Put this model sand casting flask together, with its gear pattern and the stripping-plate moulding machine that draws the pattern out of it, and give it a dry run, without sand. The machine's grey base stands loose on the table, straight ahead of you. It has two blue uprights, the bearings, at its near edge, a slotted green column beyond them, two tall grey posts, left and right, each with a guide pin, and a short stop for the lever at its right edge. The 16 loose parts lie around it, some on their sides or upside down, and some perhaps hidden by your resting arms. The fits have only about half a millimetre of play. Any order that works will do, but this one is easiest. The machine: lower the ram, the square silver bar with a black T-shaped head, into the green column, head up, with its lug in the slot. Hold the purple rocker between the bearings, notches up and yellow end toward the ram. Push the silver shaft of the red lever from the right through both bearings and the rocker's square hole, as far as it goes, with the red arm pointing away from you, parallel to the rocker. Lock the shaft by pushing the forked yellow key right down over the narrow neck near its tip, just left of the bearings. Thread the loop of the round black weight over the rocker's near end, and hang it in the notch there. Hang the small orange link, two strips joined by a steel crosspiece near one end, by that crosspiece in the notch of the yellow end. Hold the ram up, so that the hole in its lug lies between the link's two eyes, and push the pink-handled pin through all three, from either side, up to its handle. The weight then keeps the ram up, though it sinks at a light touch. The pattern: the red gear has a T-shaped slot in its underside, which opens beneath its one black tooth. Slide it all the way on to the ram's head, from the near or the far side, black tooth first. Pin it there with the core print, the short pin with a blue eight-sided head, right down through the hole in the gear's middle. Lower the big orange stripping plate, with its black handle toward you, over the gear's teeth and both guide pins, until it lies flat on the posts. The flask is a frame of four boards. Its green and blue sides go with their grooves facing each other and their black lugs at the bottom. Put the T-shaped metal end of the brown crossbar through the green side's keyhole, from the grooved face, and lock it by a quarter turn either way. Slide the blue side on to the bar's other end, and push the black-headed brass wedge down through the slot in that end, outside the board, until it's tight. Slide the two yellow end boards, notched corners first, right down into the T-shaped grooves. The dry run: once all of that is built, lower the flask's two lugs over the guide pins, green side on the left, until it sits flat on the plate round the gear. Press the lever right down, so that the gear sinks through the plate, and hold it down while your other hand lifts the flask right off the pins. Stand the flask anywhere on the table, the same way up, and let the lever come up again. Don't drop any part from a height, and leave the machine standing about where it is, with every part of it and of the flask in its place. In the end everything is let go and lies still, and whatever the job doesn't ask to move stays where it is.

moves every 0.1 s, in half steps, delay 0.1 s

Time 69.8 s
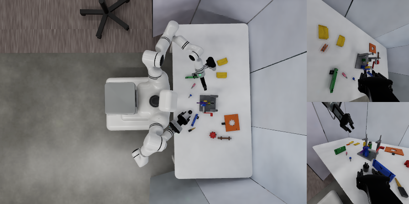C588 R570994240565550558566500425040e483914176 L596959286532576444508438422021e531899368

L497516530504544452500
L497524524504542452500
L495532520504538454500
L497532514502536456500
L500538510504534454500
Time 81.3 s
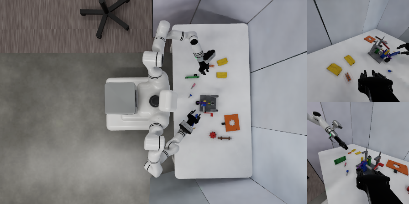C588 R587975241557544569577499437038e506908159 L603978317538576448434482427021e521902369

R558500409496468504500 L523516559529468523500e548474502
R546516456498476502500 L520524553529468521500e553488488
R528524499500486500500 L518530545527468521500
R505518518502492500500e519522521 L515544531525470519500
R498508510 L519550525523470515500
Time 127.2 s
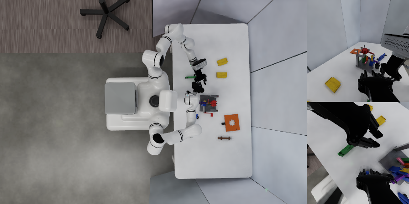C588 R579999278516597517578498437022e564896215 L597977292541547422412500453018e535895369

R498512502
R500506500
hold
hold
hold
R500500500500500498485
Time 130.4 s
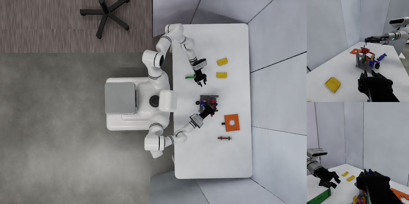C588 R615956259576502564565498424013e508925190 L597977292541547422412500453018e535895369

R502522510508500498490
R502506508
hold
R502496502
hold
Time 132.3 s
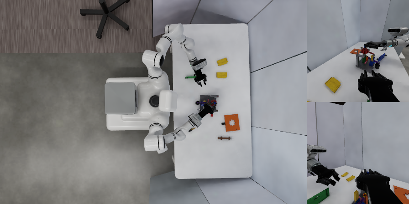C588 R615963261576499564564500424013e516926195 L597977292541547422412500453018e535895369

R502504500
R502508500
R500510500e514498491
R500510500e516496491
R500510498
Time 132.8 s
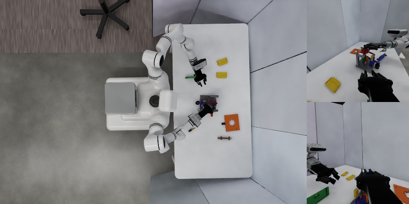C588 R616964261577499564564501423013e518926196 L597977292541547422412500453018e535895369

R500506500
R500508500
R500506500
R500504500
R500504500
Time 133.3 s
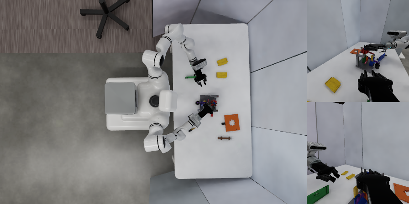C588 R615966261576499565565500424013e521926196 L597977292541547422412500453018e535895369

Re504498490
Re502498490
hold
hold
hold
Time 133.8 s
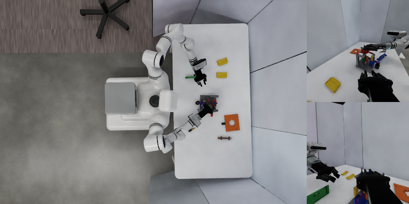C588 R615966261576499565565500424013e521925195 L597977292541547422412500453018e535895369

hold
hold
hold
R500502500498500500514
R500502500498500500510
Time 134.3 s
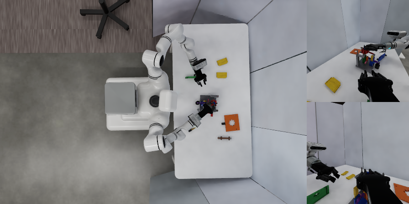C588 R616966261576499564565500424014e521925195 L597977292541547422412500453018e535895369

R500502498500500500507
hold
hold
hold
hold
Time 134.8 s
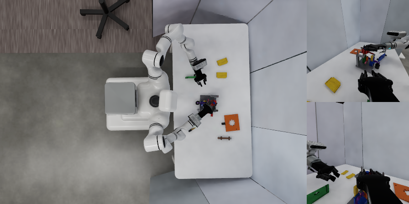C588 R616966261576499565565500424022e520925194 L597977292541547422412500453018e535895369

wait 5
R500480500
R500462500
R496458494496502506500
R498458490494504510500
R501454480491508516500
R503456470489510522500
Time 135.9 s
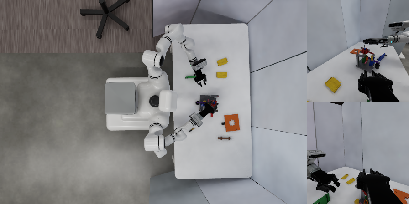C588 R616952261578504563563503422022e512924185 L597977292541547422412500453018e535895369

R508462454487514527500
R513472445485516531500
R517490435482518535500
R521506429480520539500
R526536423480524539500
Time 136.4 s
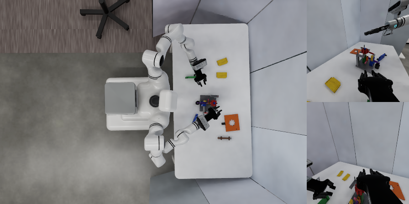C588 R620946248581531550550509414022e512920174 L597977292541547422412500453018e535895369

R527558425480524539500e560492497
R527588429482524537500
R529602435482522533500
R527616445485520531500
R528612457487520527500
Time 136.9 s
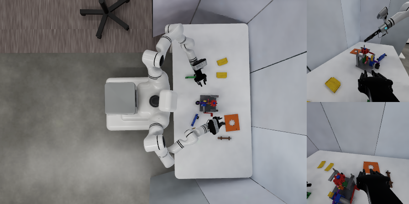C588 R628967228573564524526506404022e526918175 L597977292541547422412500453018e535895369

R525612471489518526500
R527606481489516522500e562492547
R522574495493510514500
R518544505494504508500
R510518508
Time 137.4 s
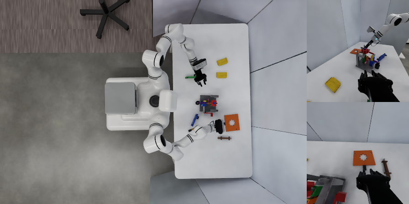C588 R633992220561579507511500401022e539917184 L597977292541547422412500453018e535895369

R504502508
R502498504
hold
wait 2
R512506503
R522510503
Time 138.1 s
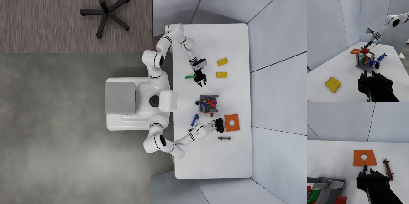C588 R635995221560579506510499400022e542917187 L597977292541547422412500453018e535895369

R518504507
R512506509
R506514504e514490497
R504514504e514490495
R508508498
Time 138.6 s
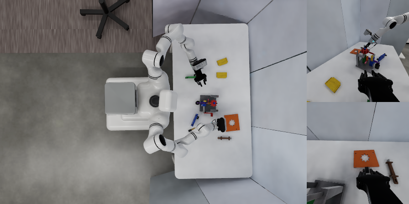C588 R638997222560579506510500401022e545915189 L597977292541547422412500453018e535895369

R506508498
R504512502
R502514504
R502506504
hold
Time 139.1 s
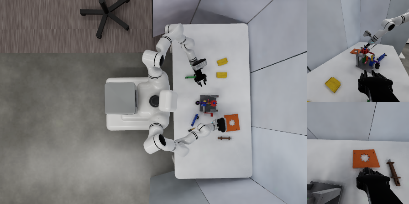C588 R639999222561579506510500400022e546914190 L597977292541547422412500453019e535895369

hold
hold
hold
R498500502502498500485
R498500500502498500485
R500500496500500500492
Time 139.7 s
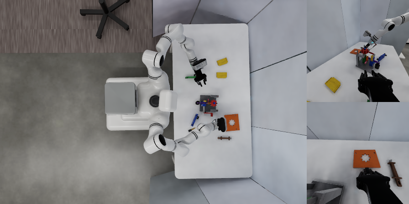C588 R639999222561579507511500401016e546914190 L597977292541547422412500453019e535894369

R500502498500500500493
R500502498500500500493
R500484500 L488486493494494508500
R500466500 L477474487489490518500
R498444498502496496490 L453454478478482533500
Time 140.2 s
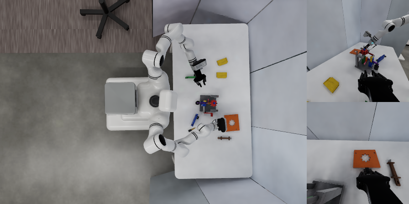C588 R639996223561579507511501401016e545914186 L595974290541546421413493451019e532893371

R492434494502492494490 L435442471472474545500
R471420487507484488490 L420440462467470555500
R453406484509476482490 L418440460465470560500e439478527
R435410477509472478490 L428456461465472558500e447494518
R425412481511470476490 L440472463470474551500
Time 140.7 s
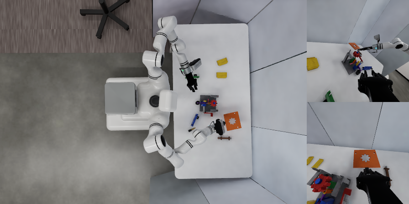C588 R630974224568569525530505405016e533910169 L576959279540541418444440443019e523887377

R410420488513468477490 L465494472478480539500
R404426494513466475490 L485508479485488525500
R396442505513466477490 L496510490493494514500
R393452519515468477490 L498504494
R394476539517472479490
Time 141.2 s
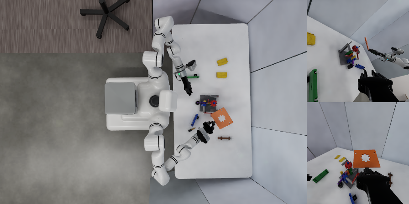C588 R605956227568548555560506420016e512899151 L572959275540540417464424446019e519889377

R397494553519476481490
R409520570521482485490
R422534581521486487490
R444544584519488489490
R462548580519490489490
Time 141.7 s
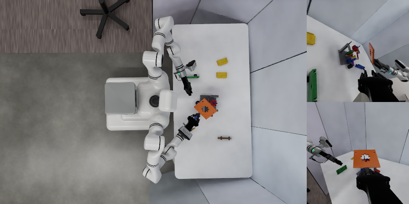C588 R583962242563532571573508432016e501902154 L572959275540540417464424446019e519889377

R487536559515492489490e505560562
R502518544512494491490e512544549
R507502524506498492490 Le490506500
R503496512 Le490504500
R502492504
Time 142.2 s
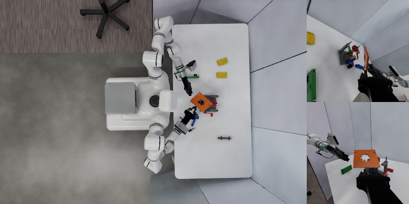C588 R580970252561522576577509436016e503913164 L572959274540540417465423446019e519890377

R502494502
R502494502
R502494502
R502496500
R500496500
